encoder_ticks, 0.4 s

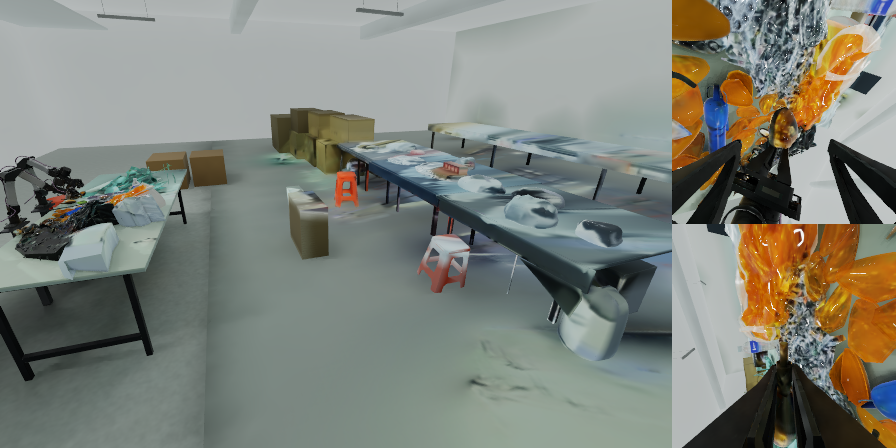R joints 41 100 51 18 38 106, 405 -13 150, 92 -2 -40, -40 -6 -92, 14. L joints -17 78 47 -6 11 -103, 371 84 181, 70 -42 -58, 66 4 75, 88. Camera 1726 -3287 1052, 27 88 -39, 95 -30 0
2516,3182,2626,2255,2484,3257,14,1857,2931,2586,1979,2177,871,88

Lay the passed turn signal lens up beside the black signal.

2516,3182,2629,2263,2487,3255,0,1857,2928,2589,1975,2178,875,88
